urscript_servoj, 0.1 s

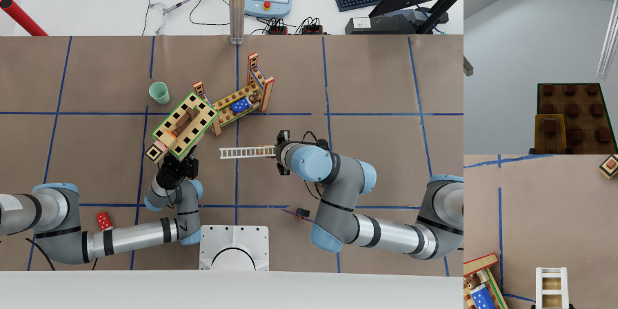R joints 24 -63 132 -106 88 163, 368 -144 242, 32 9 -94, -95 -1 -32, 32. L joints -13 -126 -78 -254 -63 214, 343 125 399, 44 -48 76, 62 78 13, 32. Camera 143 -10 1103, 24 2 -97, 1 -100 -2
servoj([0.4174, -1.1025, 2.3045, -1.8473, 1.5345, 2.8416]) # right
rq_move(163) # right
servoj([-0.2304, -2.1977, -1.3677, -4.4343, -1.0995, 3.7430]) # left
rq_move(162) # left

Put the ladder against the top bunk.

servoj([0.3985, -1.2131, 2.3788, -1.4405, 1.4216, 3.0736]) # right
rq_move(254) # right
servoj([-0.2259, -2.2002, -1.3722, -4.4323, -1.0912, 3.7522]) # left
rq_move(255) # left
